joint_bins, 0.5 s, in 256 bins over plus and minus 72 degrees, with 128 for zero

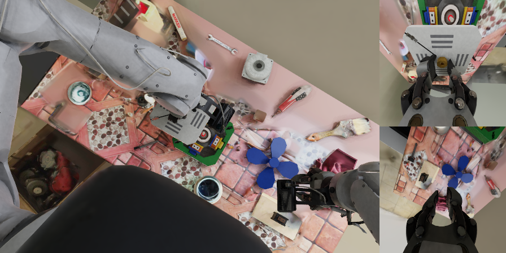R joints 31 -46 -61 -100 -63 -43 -8, 332 -221 161, -18 30 -94, 84 54 1, 19. L joints -8 -62 33 -100 15 -11 -55, 345 127 132, 0 0 -100, -100 -5 0, 24. Camera 198 8 1078, 13 8 -99, 54 -84 0

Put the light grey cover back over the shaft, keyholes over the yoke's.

128 128 128 128 128 128 128 43 132 113 123 134 122 136 123 0
